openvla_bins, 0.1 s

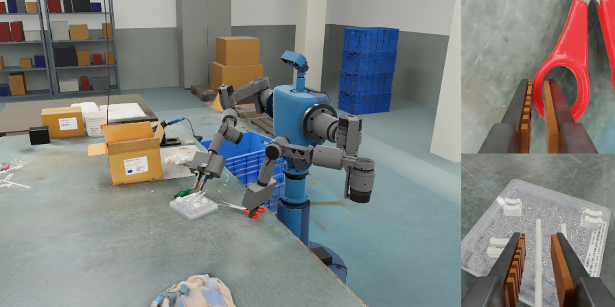R -132 137 1755, -33 84 -44, -90 -15 40, 16. L 82 234 1642, -23 82 52, 66 -26 71, 7. Camera 811, 0 -94 -34

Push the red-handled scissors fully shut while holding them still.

128 128 128 128 128 128 54 128 129 128 128 128 128 0
